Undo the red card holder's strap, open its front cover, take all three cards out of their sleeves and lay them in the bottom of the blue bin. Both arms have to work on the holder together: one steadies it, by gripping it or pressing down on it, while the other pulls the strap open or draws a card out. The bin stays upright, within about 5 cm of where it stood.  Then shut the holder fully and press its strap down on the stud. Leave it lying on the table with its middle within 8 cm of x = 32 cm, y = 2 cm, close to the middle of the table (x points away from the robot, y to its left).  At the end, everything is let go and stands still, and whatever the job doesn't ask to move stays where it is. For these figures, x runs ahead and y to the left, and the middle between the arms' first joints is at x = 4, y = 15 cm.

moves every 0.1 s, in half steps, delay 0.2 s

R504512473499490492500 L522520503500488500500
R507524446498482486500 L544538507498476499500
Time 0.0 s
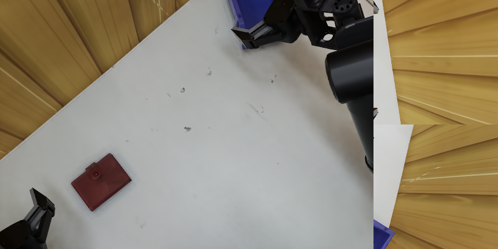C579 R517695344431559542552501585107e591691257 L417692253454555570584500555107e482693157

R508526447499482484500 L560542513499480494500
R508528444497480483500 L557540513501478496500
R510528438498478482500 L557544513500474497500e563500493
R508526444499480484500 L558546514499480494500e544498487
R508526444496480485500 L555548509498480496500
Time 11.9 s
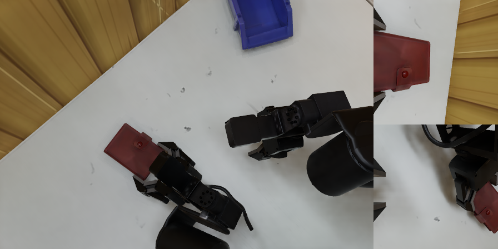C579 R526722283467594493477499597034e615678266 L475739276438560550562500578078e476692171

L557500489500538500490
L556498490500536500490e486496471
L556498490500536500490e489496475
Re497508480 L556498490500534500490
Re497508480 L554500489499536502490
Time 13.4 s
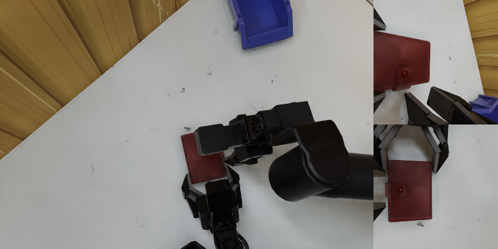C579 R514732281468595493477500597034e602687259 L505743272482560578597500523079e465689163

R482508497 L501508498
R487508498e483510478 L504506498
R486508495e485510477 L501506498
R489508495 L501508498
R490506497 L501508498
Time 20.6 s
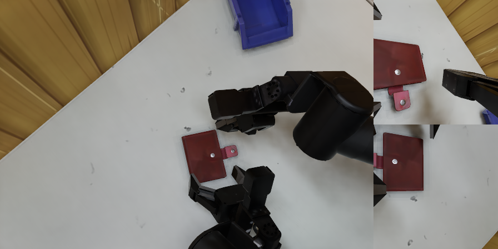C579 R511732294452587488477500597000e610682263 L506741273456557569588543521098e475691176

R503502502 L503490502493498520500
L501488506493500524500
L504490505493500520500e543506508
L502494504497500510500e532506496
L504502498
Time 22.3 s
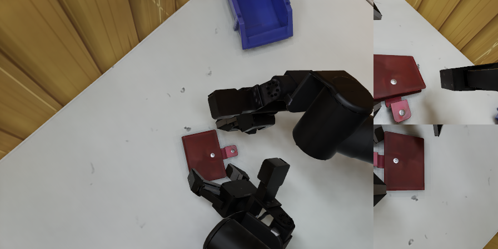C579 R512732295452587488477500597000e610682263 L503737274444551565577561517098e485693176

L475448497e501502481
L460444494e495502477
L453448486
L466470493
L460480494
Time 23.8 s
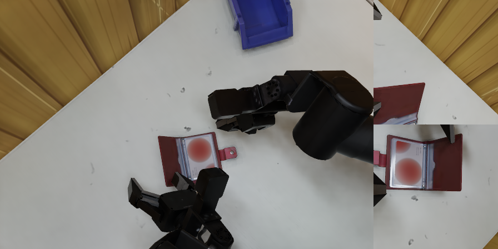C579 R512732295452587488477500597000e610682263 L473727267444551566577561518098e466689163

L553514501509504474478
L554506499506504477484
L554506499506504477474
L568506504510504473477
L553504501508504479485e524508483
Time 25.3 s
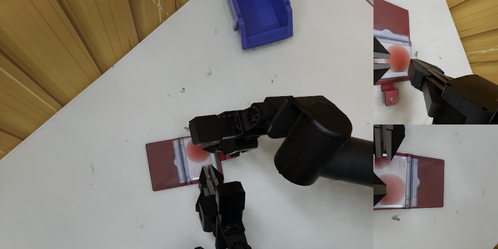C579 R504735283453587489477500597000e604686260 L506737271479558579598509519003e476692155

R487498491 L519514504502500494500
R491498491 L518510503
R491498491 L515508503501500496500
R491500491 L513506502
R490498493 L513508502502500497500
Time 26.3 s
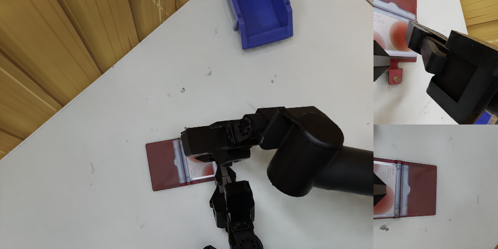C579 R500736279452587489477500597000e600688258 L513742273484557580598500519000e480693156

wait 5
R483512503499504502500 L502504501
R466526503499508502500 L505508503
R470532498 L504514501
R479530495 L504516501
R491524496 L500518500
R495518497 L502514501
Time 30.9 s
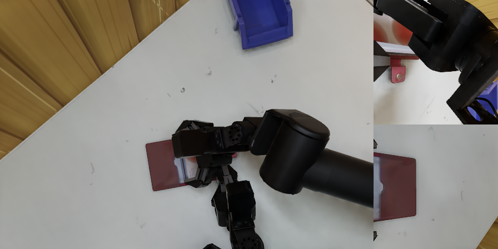C579 R489742277439578488481500598097e598690252 L514745274485556581598500519000e479693158

L501506496
L501506496
L500506497
L500506497
L501506496
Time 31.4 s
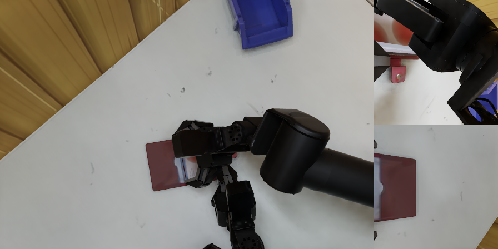C579 R489742277439578488480500598097e598690252 L514745274484556581598500519000e479693158

L501506496
L501506496
L500506497
L500506497
L501506496
L501506496
R500500500500500500460 L500506497
R500500500500500500460 L500506497
R500500500500500500460 L501506496
R500500500500500500460 L501506496
R500500500500500500460 L500506497
R500500500500500500460 L501506496
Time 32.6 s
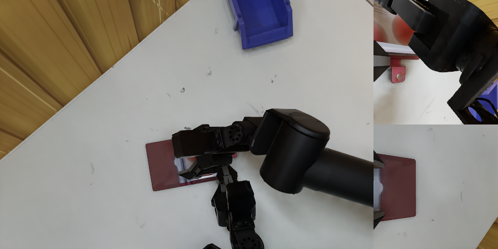C579 R489742277439578488480500598043e598690253 L514745274484556581598500519000e479693159

R500500500500500500472 L501506496
R500500500500500500488 L500506497
L500506497
L501506496
L501506496
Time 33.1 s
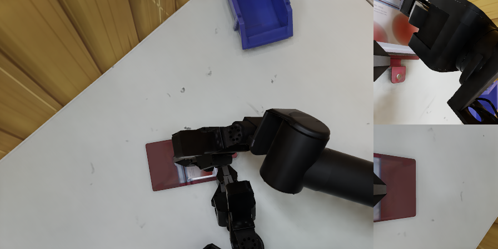C579 R489742277439578488480500598000e598689254 L514745274484556581598500519000e479693159

L500506497
L501506496
L501506496
L500506497
L500506497
L501506496
R527488510504500483500 L501506496
R553478518508502469500 L501506496
R522488513506500482500 L500506497
R490512500 L501506496
R491524496 L501506496
R493520495 L501506496
R498518496 L501506496
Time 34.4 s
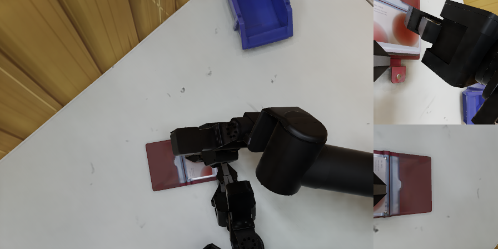C579 R495741280451587491481500598000e597689259 L514745274484556581598500519000e479693159

R499518494 L500506497
R500512493 L500506497
R500510493 L501506496
R493508493 L501506496
R484508491 L501506496
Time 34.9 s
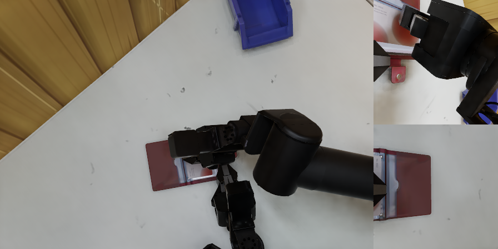C579 R494744279450586491481499598000e596689258 L514745274484556581598500519000e479693159

R489500495 L500506497
R498494499 L500506497
R512494504 L501506496
R521496508 L501506496
R517508504 L501506496
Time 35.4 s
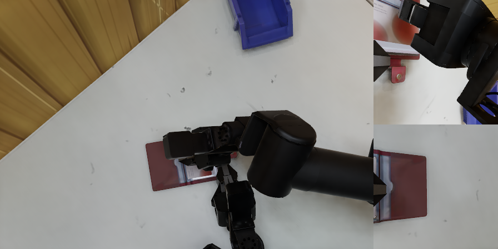C579 R492743278451587491481500598000e594690258 L514745274484556581598500519000e479693159

R505514496 L501506496
R499512494 L501506496
R500510493 L501506496
R493508493 L500506497
R485506490 L501506496
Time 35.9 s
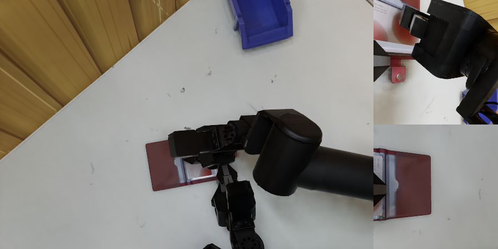C579 R494744279450586491481499598000e596689258 L514745274484556581598500519000e479693159

R489500495 L501506496
R497494500 L501506496
R500480503500500500525 L501506496
R502468504502500501525 L500506497
R496484499499500509540 L501506496
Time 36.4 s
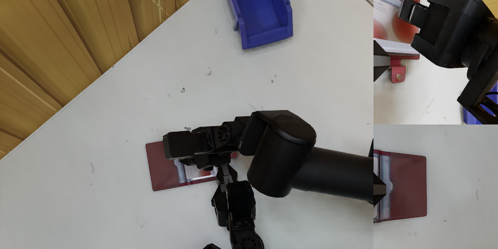C579 R492743278451587490481500598003e594690258 L514745274484556581598500519000e479693159

R491502496498498513530 L501506496
R497516493496500512519 L501506496
R497514493496502512506 L501506496
R497514493496502512500 L500506497
R499512494497500508500 L501506496
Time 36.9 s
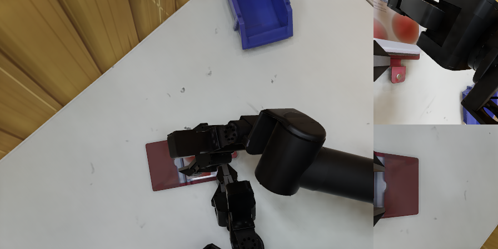C579 R490741278443582489480499598048e597690255 L514745274484556581598500519000e479693159

R504508498497500500526 L501506496
R501502498498500499526 L501506496
R500498500500502500540 L501506496
R500498500499500502527 L501506496
R498498499499500502516 L501506496
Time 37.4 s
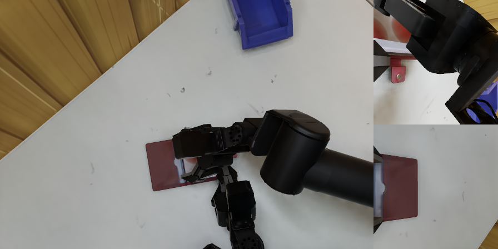C579 R490742277440579489481500598080e599690252 L514745274484556581598500519000e479693159

R500498500 L500506497
L500506497
L501506496
L501506496
L501506496
L501506496
L501506496
L501506496
L501506496
L500506497
L501506496
L501506496
L501506496
L501506496
R500500500500500500460 L501506496
R500500500500500500460 L501506496
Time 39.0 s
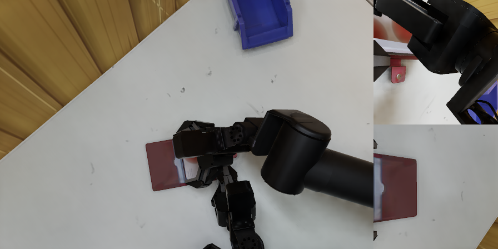C579 R490742277439579488481500598097e599690252 L514745274484556581598500519000e479693159

R500500500500500500460 L500506497
R500500500500500500460 L500506497
R500500500500500500460 L501506496
R500500500500500500460 L501506496
R500500500500500500472 L501506496
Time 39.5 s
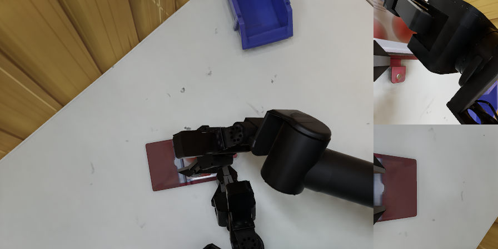C579 R490742277439579488481500598028e599690252 L514745274484556581598500519000e479693159

R500500500500500500487 L501506496
L501506496
L501506496
L500506497
L500506497
L501506496
L501506496
L501506496
L501506496
L501506496
R526490509504500483500 L501506496
R551478519506500467500 L501506496
R520488514506498482500 L501506496
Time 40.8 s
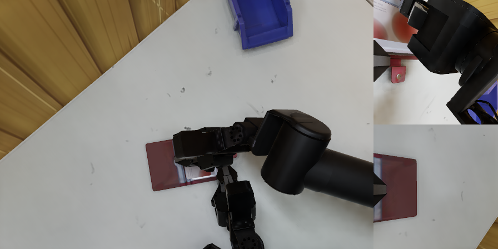C579 R493742277444582489482501598000e598690253 L514745274484556581598500519000e479693159

R487512505 L501506496
R491526496 L501506496
R496518499 L500506497
R498516496 L501506496
R501518496 L501506496
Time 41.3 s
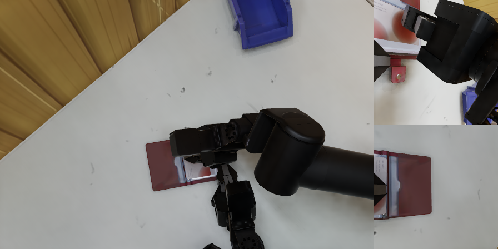C579 R494743279451586490481500598000e596689258 L514745274484556581598500519000e479693159

R499512494 L501506496
R501510496 L501506496
R493508495 L501506496
R486508492 L501506496
R491500496 L501506496
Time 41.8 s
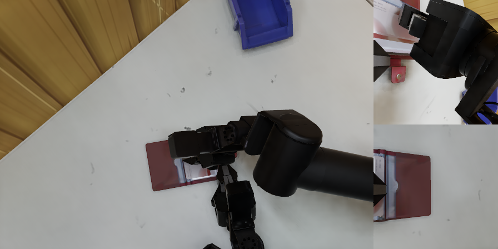C579 R493744279450586491481500598000e596689257 L514745274484556581598500519000e479693159

R497494500 L500506497
R500480503501500498525 L501506496
R501468506503500500525 L501506496
R494484501500498507540 L501506496
R492502497498498513530 L501506496
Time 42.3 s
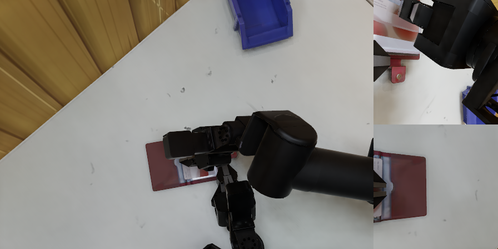C579 R492742278451587491481500598012e594690258 L514745274484556581598500519000e479693159

R498514496495502514519 L501506496
R497516493496502512506 L501506496
R498516496496500512500 L500506497
R501510496497500508500 L501506496
R504506501499502502526 L501506496
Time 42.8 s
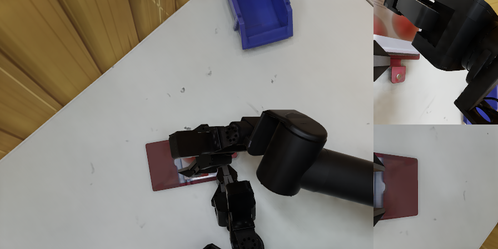C579 R489742277440579488480500598048e597690254 L514745274484556581598500519000e479693159

R498500499500500500526 L501506496
R497498500502500501540 L501506496
R499496502502500501527 L500506497
R500496500500500500516 L501506496
L501506496
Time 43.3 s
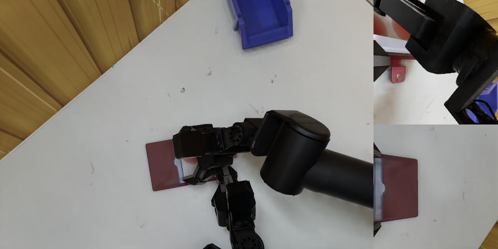C579 R490742277440579488481500598093e599690252 L514745274484556581598500519000e479693159

L500506497
L501506496
L501506496
L501506496
L501506496
L500506497
L501506496
L501506496
L501506496
L501506496
L500506497
L500506497
L501506496
R490510497 L501506496
R482520494 L501506496
R480522493 L501506496
R486516495 L501506496
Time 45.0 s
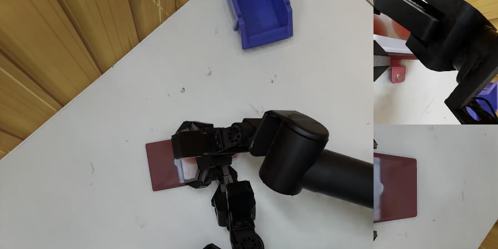C579 R489743277440579488481500598097e598690252 L514745274484556581598500519000e479693159

R491514499 L500506497
R496514499 L500506497
R498514499 L501506496
R500512497 L501506496
R500512497e505498511 L501506496
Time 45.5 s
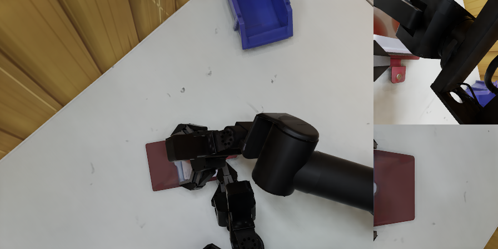C579 R487747276440579488481500598097e596691252 L514745274484556581598500519000e479693159

R504504498500502500492e508496513 L501506496
R508498503500500500492 L501506496
R504496501500500500477 L500506497
R503500500500500500481 L501506496
R501502498500500500487 L501506496
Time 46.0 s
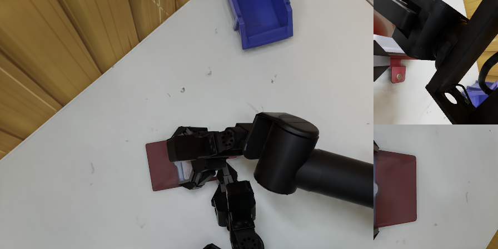C579 R487748276440579489481500598088e597690254 L514745274484556581598500519000e479693159

R501502498500500500488 L501506496
R501502498500500500488 L501506496
L501506496
L501506496
L501506496
L501506496
L501506496
L501506496
L500506497
L501506496
L501506496
L501506496
L501506496
L501506496
L501506496
Re508492527 L500506497
Re514484556 L501506496
Re513478568 L501506496
Re509476567 L501506496
Re506472568 L501506496
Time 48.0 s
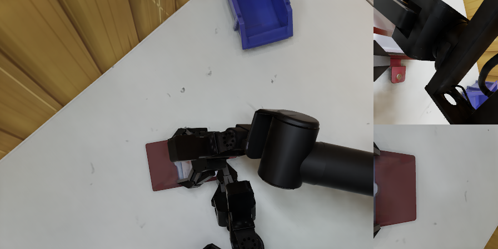C579 R487747276439578489482500598084e599688261 L514745274484556581598500519000e479693159

L501506496
R503502502 L501506496
R503500502 L501506496
L501506496
L501506496
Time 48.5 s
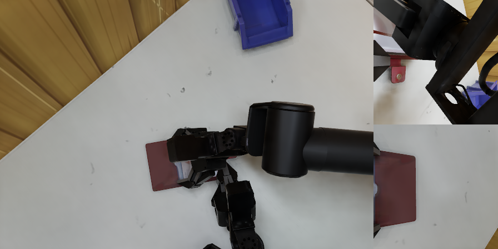C579 R487747276439579489481500598084e600684269 L514745274484556581598500519000e479693159

L500506497
L501506496
L501506496
L501506496
L501506496
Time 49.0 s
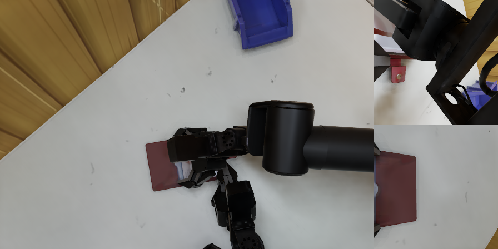C579 R487747276439579489481500598084e599684271 L514745274484556581598500519000e479693159

L501506496
L501506496
L501506496
R497498500501500496490 L501506496
R493496500501500491490 L501506496
R490490497503500485490 L500506497
R487486498504498481490 L500506497
R485484497505498479490 L501496496
R482480497504498481490 L501488496
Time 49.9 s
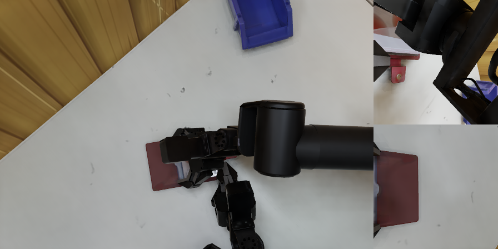C579 R488748276448585490482500598084e595684272 L515745274484556581598500519000e479693158

R482480497503498490490 L494486484492498497500
R482482502 L489486475490498497500
R490492500 L461490482
R491494499 L441496490
R491494499 L450500499
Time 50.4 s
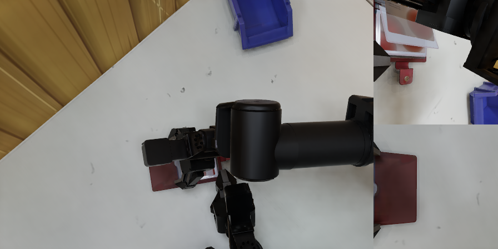C579 R486745276459591492481500598084e584684276 L512744269486562577598500518000e477692156

R491494499 L474498506
R493494500 L491498506
R496496499 L492502504
R482502494 L492502504
R465506490 L492502504
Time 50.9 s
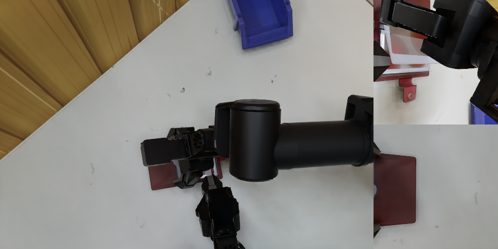C579 R486745276459591492481500598084e583685276 L507745268486562577598499519000e473691154

R460508491500500507490 L493502503
R462508498498500516490 L493502503
R465506495497502515490 L493502503
R462502495498502513490 L493502503
R456492493499500509490 L492502501
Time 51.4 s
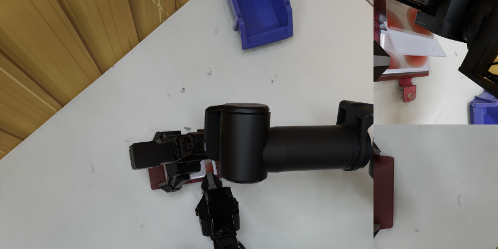C579 R476746274451587490481500598084e579686274 L507745268485561578598499519000e473691154

R461492497 L492502501
R467468518 L490494503500494500500
R478452538 L489488505500490500500
R481444551 L488482506500486500500
R487446557 L493478507503490500500
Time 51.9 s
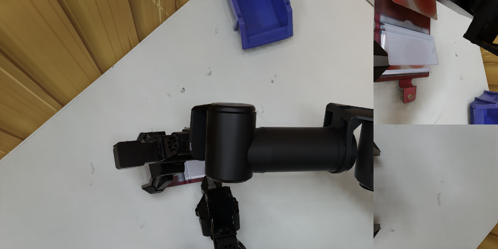C579 R468742274448585489480501598084e574686274 L506745268484562577598500521000e474691154

R493448561e493470549 L494478505503492500500
R498456555e496472544 L492480504502494501500
R514470559 L492478504503492500500
R530480561501500498490 L486474502503490500500
R535486561 L488476504501490498500
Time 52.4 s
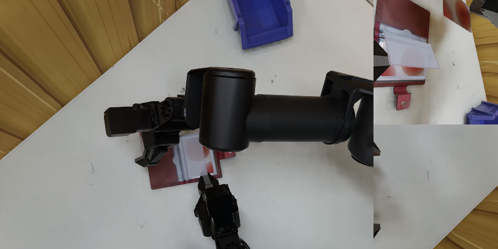C579 R467730287448585489480501598084e573679284 L504742268477562575596501529000e476692154

R533486560504500498490 L483476503501490498500
R540492561 L479478502503488500500
R542492562 L476478500503486500500
R544494563 L474482499503488500500
R545496561502502497490 L472486502503490500500
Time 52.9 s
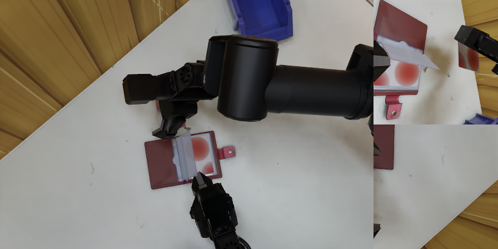C579 R476727302450586489480500598084e581673291 L499739267470563572592501538000e477692153

R547496562 L468490500503490500500
R543494560501500498490 L470494498503492500500
R545494564 L471498496
R545494564501502496490 L471500499
R545494564 L474500501
